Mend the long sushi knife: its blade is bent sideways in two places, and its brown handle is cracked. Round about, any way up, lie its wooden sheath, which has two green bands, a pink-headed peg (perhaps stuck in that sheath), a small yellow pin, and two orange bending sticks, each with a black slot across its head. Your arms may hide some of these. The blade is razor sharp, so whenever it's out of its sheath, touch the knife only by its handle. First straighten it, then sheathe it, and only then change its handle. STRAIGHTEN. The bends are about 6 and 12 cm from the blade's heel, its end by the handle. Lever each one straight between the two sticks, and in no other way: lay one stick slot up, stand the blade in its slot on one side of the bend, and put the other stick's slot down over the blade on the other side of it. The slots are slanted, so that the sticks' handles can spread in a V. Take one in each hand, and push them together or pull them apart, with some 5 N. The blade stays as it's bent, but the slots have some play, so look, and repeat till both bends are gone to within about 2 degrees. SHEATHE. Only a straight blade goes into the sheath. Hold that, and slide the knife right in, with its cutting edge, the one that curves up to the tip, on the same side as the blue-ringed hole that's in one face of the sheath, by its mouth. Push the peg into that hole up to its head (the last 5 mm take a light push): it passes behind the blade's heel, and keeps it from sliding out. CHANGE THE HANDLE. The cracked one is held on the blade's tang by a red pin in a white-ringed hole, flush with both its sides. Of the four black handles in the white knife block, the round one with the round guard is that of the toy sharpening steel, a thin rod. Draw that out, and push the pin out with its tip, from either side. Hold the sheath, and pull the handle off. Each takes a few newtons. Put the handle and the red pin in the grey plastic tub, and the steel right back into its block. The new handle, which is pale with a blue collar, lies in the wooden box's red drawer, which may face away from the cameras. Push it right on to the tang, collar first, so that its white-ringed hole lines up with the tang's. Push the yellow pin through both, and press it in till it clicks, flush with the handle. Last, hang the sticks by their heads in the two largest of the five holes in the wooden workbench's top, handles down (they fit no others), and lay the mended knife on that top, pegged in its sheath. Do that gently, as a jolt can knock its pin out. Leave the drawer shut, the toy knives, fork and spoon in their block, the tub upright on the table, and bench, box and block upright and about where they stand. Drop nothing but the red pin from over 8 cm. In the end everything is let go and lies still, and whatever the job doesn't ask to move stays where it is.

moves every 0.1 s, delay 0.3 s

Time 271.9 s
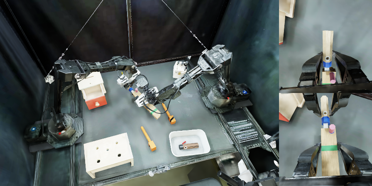C552 R499713406457571556576496565042 L480711425485598513571501571025

L508500491
L506500492
L507501492
L507500493
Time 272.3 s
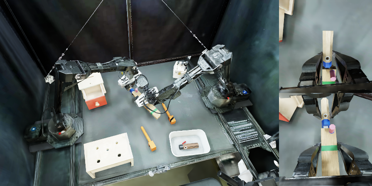C552 R499713406457571556576496565042 L481711423485598513571501570025

L506500493
R499499502 L504500494
L502500497
L502500497
L503500497
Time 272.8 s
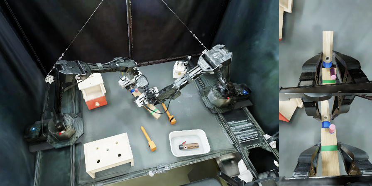C552 R499713406457571556576496565042 L482711422486598513572501570025

L504500496
L504500495
L504500496
L501500498
L498500501
L499500501500501500516
L499500501500501500516
L498500501500501500513
R500500497 L494500506
R501500493 L492499509
R501500494 L491499510
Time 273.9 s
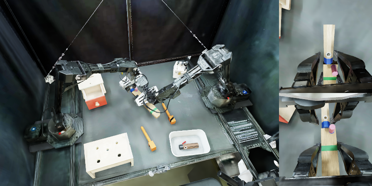C552 R499713408457570557577496564042 L484711420487598513573501569039

R500500494 L492499509
R500500495 L493499507
R500500497 L495500504
L497500501
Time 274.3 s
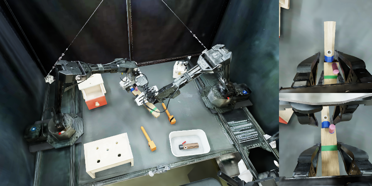C552 R499713408457570557577496564042 L484711420487598513573501568039

hold
hold
hold
L495485506
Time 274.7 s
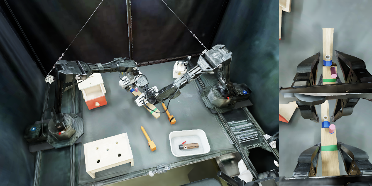C552 R499713407457571556576496564042 L483711422486598513572501569039

L490472511
L491474511
R500505500 L487477499504501501500
R501511500499500499490 L482480485507505503500
R501512500 L480484479507506504500
